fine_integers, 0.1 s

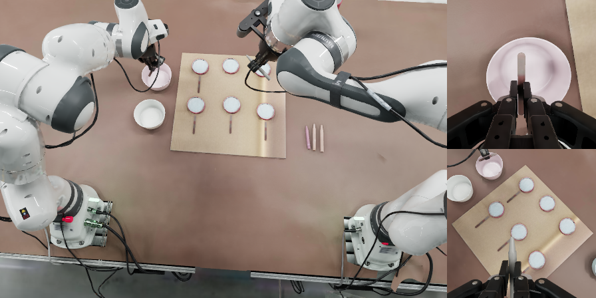R 387 -68 381, 18 22 -96, 78 -63 0, 10. L 534 317 89, 0 -1 -100, -29 -96 1, 7. Camera -150 0 1206, 31 2 -95, 7 -100 1
38736,-6823,38065,-27006,-12860,-3999,951,53436,31728,8914,30957,-4658,17,736

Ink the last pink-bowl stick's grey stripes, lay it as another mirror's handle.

38751,-6807,38058,-26992,-12870,-4022,1,52141,31547,13887,29412,-6685,-967,0
